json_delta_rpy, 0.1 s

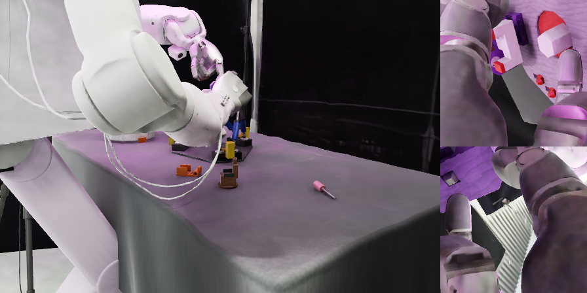R 382 -69 190, 40 90 -16, -88 33 -34, 29, tips -50 -78 196, -47 -113 195, -27 -78 95, -8 -80 90, 11 -87 79. L 420 53 205, -58 -43 -69, 80 -17 -57, 49, tips -55 65 196, -54 126 196, -30 81 94, -8 84 90, 10 90 79. Camera -225 -891 267, 58 78 -22, 80 -60 0

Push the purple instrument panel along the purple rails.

{"right": {"position": {"x": 1.0, "y": 0.6, "z": 0.1}, "grip": 0.32}, "left": {"position": {"x": -1.1, "y": -2.7, "z": -2.7}, "rotation": {"roll": -0.1, "pitch": -0.1, "yaw": 0.0}, "grip": 0.55}}
